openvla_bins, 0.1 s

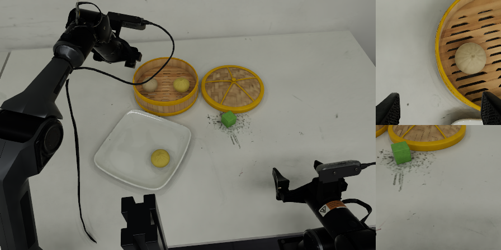R 260 107 667, -17 -48 86, 98 -15 11, 100. L -186 -181 788, 6 11 99, 97 21 -9, 61. Camera 721, 0 -59 -81

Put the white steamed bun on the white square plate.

128 128 128 128 128 128 255 132 130 135 126 130 129 156
